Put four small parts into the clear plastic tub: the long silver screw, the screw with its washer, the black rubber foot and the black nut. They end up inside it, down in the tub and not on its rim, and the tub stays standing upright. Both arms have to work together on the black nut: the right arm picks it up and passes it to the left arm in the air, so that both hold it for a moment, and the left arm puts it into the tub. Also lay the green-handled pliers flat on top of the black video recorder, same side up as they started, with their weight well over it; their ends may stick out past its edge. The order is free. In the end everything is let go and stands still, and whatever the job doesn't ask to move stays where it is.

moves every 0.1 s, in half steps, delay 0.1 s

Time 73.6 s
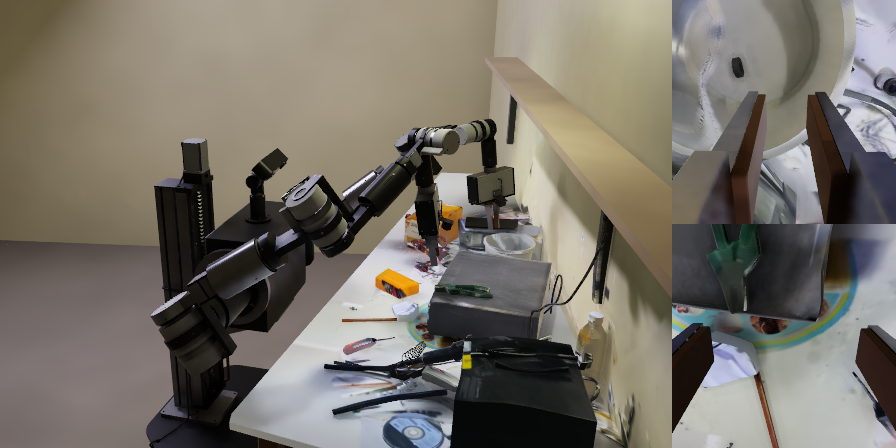C520 R554665644517599496480499402056e492630592 L615683742513599494412508454016e556636809 E501543

R466452488
R493488498
hold
hold
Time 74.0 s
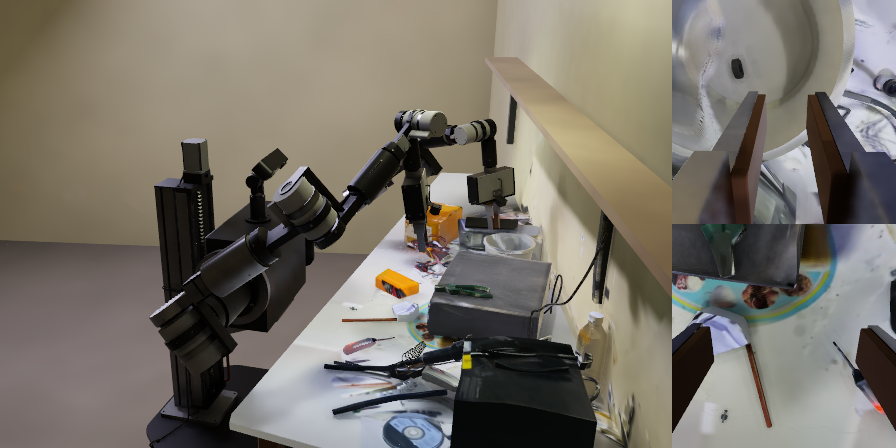C520 R548657641517598496480500402056e488625590 L615683742512599494412508454016e556635808 E501543

L493500496501504502500e499500498
L473498482502520501500e497496495
L448494466506540500500e494490493
L422492454508556500500e491486488
L405492450509570502500e489484488
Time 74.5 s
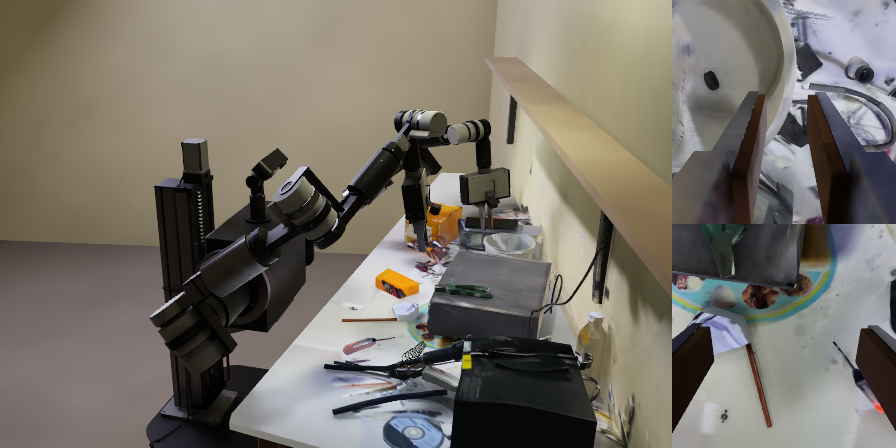C520 R548657641517598496480500402056e488625590 L606682737510599495404509475016e555634807 E501543

L393490453511578501500e486482485
L386492457513582501500e485480483
L384496466515582500500e485482481
L391498477515578500500e485482483
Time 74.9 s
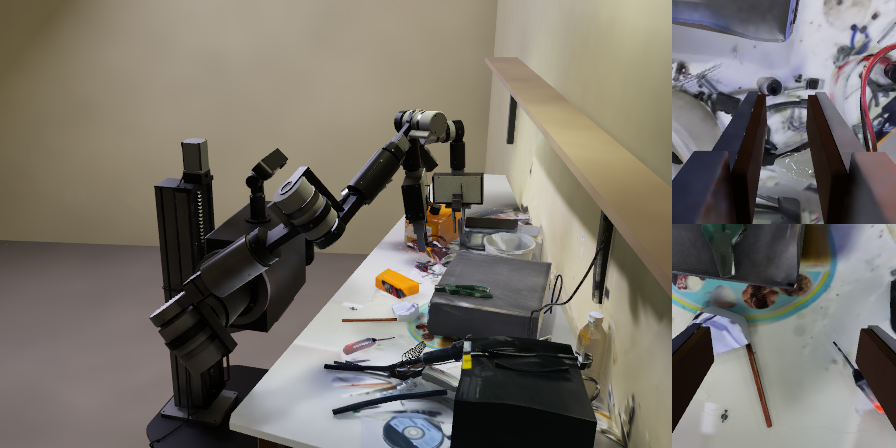C520 R548657641517598496480500402056e488625590 L583681727507600498407507535016e552630804 E501543

L401498486515572500500e486484485
L419500492512560499500e489488488
L441502497508546500500e492490492
L465500501506526500500e495494495
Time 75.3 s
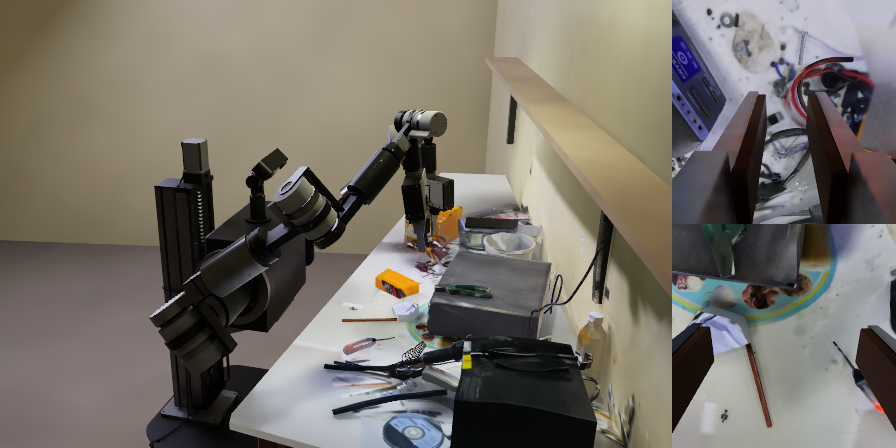C520 R548657641517598496480500402056e488625590 L563681724508600505435501576016e550627801 E501543

L487500499502508499500e497498497
hold
hold
hold
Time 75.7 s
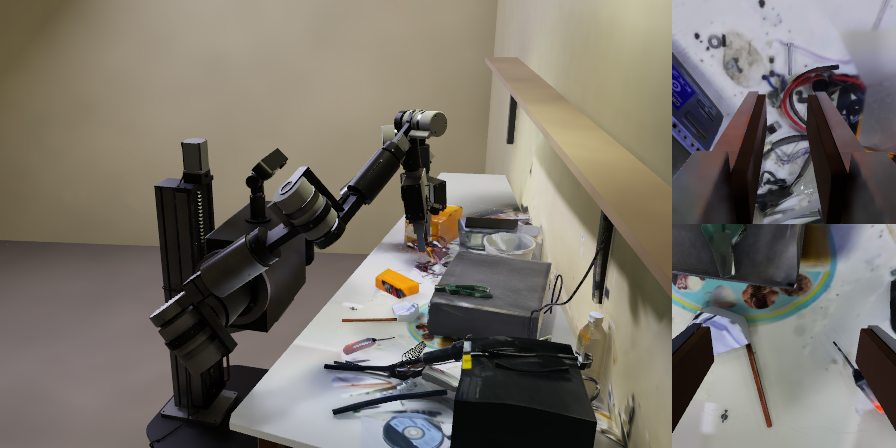C520 R548657641517598496480500402056e488625590 L560681724508600506441500581016e550628801 E501543

hold
L507536502e512514505
L514618507502498499500e538548519
L508676514e554574525
L496644516e543564524
L494562510e518530512
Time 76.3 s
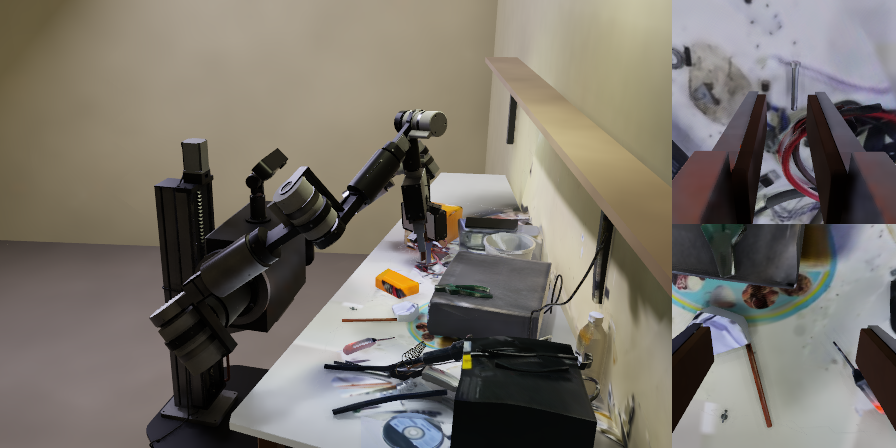C520 R548657641517598496480500402056e488625590 L562706726509599506440500580016e556636804 E501543

L499512502
hold
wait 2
L500510500e503506505
L502526501498496501500e507512504
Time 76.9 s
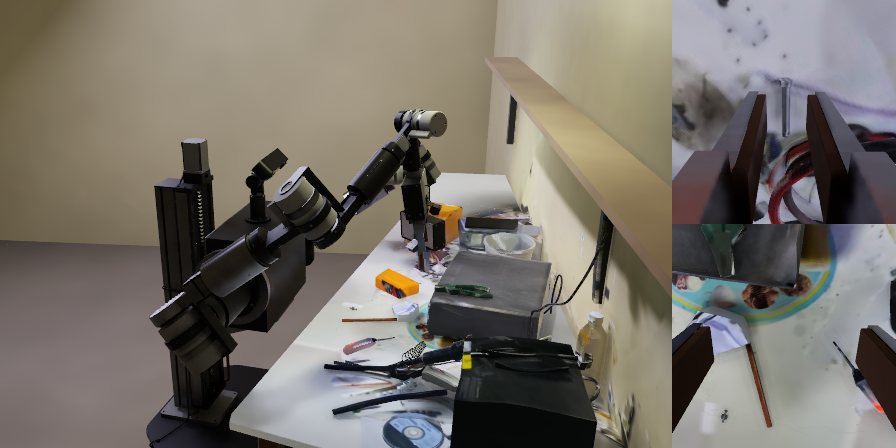C520 R548657641517598496480500402056e488625590 L561710726508599506440500580016e558639805 E501543

L502528501e508514506
L501514502e504508501
hold
hold
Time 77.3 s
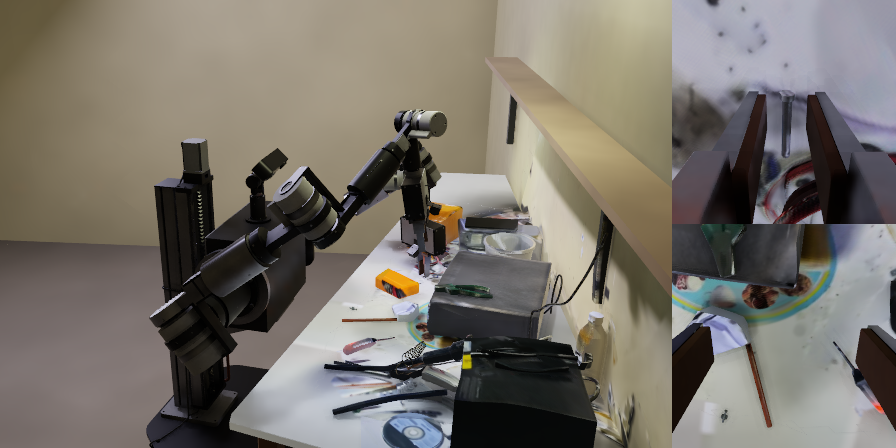C520 R548657641517598496480500402056e488625590 L562714727508600506439500579016e560641806 E501543

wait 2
L502500501
L503500503
L503500503
L503500503
L505502503
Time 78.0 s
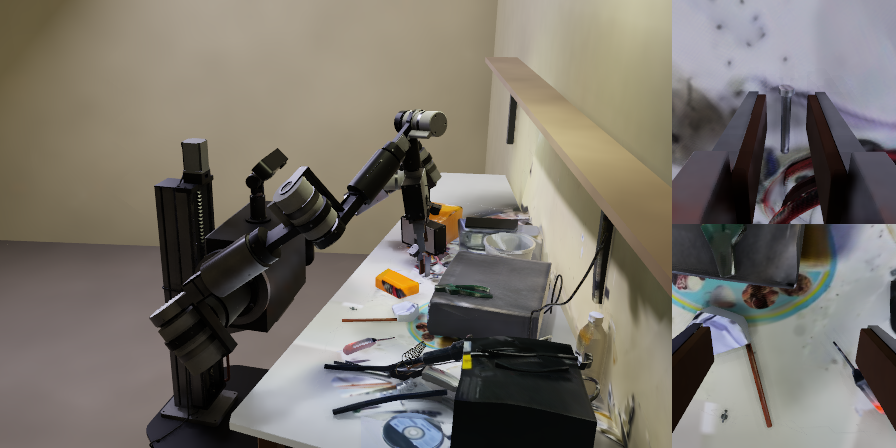C520 R548657641517598496480500402056e488625590 L562714727508600506439500579016e560641806 E501543

L505502503
L503500503
L505500503
L505500503
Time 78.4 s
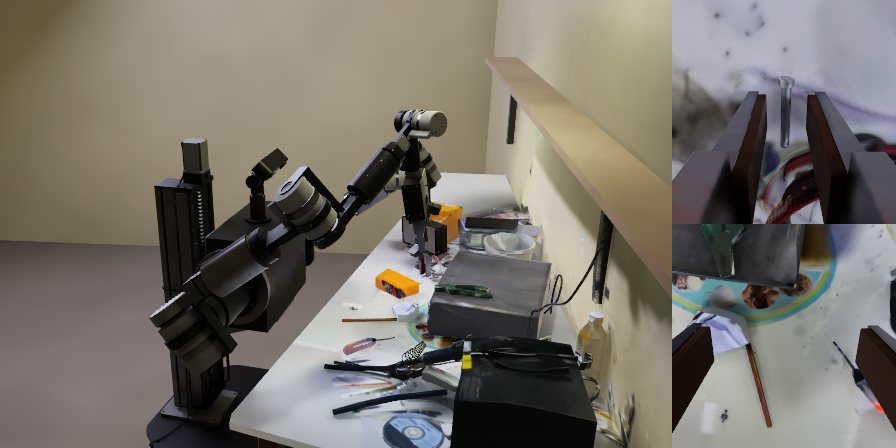C520 R548657641517598496480500402056e488625590 L563714728508600506439500579016e560641807 E501543

L503500503
L503500503
L505502505
L500500500
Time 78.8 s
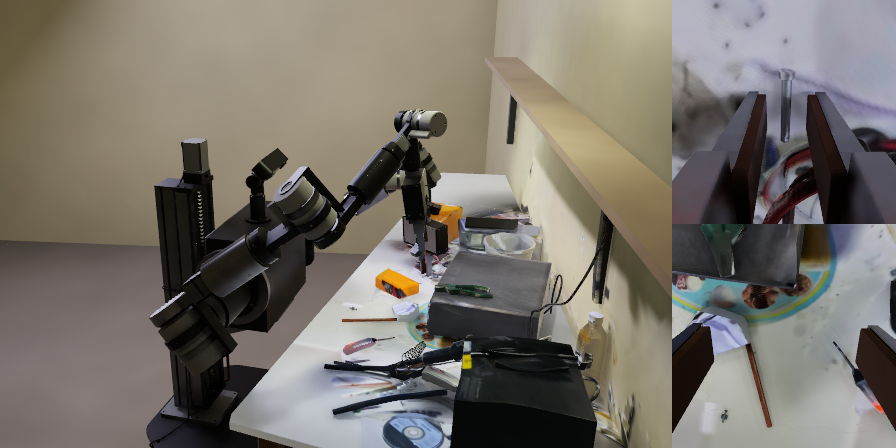C520 R548657641517598496480500402056e488625590 L564714728508600506439500579016e560642807 E501543

L500500500
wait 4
L502500501
L503502503
L503502503
L505500503
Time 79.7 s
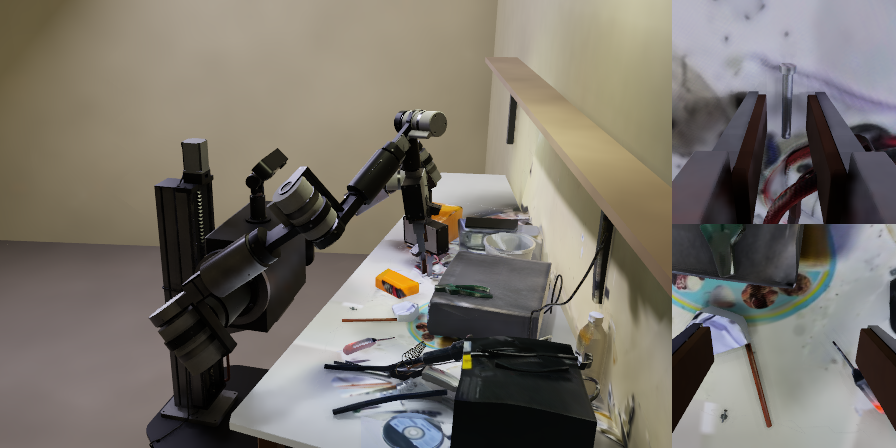C520 R548657641517598496480500402056e488625590 L564715728508600506439500579016e560642807 E501543

L500500500
L500500500
L499500498
L499500496
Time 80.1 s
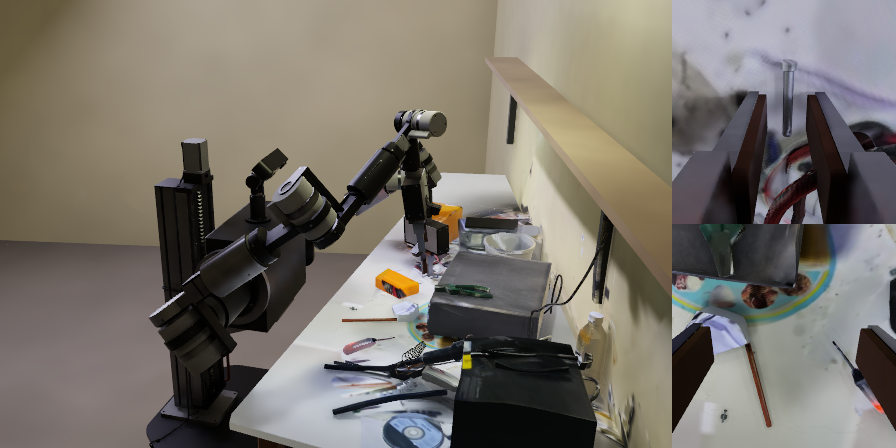C520 R548657641517598496479500402056e488625590 L564715728508600506439500580016e560642807 E501543

L499500496
hold
hold
hold
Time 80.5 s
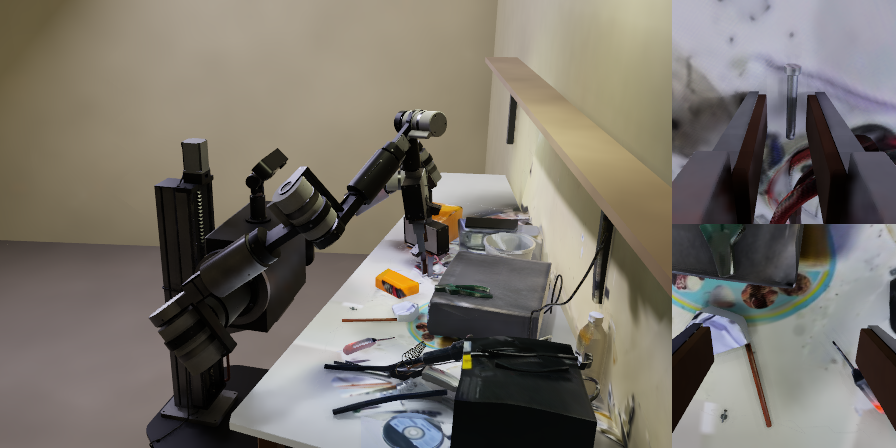C520 R548657641517598496479500402056e488625590 L564715728508600506439500580016e560642807 E501543

L501500502
L503500503
L503500503
L503502503
L500500500
L500500500
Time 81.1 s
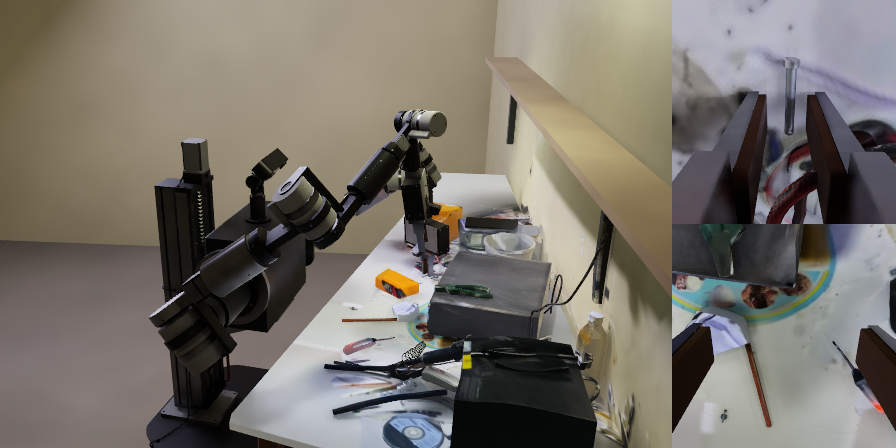C520 R548657641517598496479500402056e488625590 L565715728508600506439500579016e560642807 E501543

L500500500
L499500498
L499500496
hold
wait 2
